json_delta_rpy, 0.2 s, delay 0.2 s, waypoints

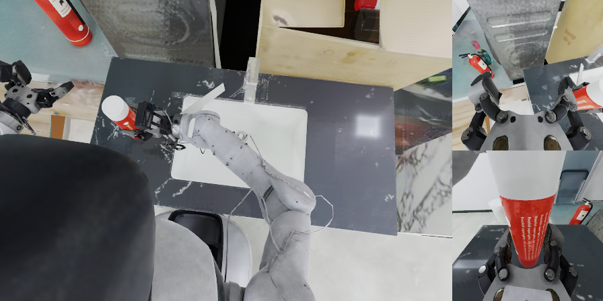R 396 187 279, 0 100 0, 100 0 0, 65. L 455 351 411, 94 -24 -24, -24 -97 1, 120. Camera 147 -145 1051, 24 3 -97, 12 -99 0

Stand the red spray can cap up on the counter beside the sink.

{"right": {"position": {"x": -1.1, "y": 0.8, "z": -11.6}, "rotation": {"roll": -0.7, "pitch": 0.0, "yaw": 0.2}, "grip": 0.20}}
